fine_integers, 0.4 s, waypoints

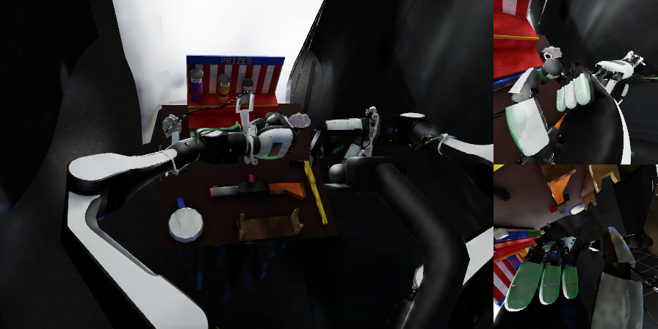R 358 -193 137, -75 66 2, -66 -75 7, 40, tips 45 104 69, 47 40 74, 21 76 6, 35 73 -11, 48 72 -25. L 520 -85 119, 69 -20 -69, -25 -97 3, 23, tips 32 -94 72, 31 -45 75, 20 -73 13, 36 -71 1, 49 -73 -16. Camera -34 159 800, 52 -20 -83, -16 -98 13
35836,-19285,13682,-17774,7443,18615,4003,4512,10436,6946,4734,3998,7420,2148,7600,560,3456,7350,-1056,4804,7246,-2501,52042,-8510,11867,27547,-3374,11718,2256,3164,-9403,7170,3144,-4496,7463,1994,-7308,1335,3573,-7147,132,4885,-7278,-1586

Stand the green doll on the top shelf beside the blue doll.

35780,-19225,13686,-17769,7423,18636,4668,4513,10426,6944,4734,4009,7417,2148,7599,559,3456,7350,-1056,4808,7247,-2498,61298,-11265,14101,29018,1452,12956,0,3164,-9423,7174,3144,-4492,7464,1995,-7308,1337,3573,-7147,132,4885,-7278,-1586
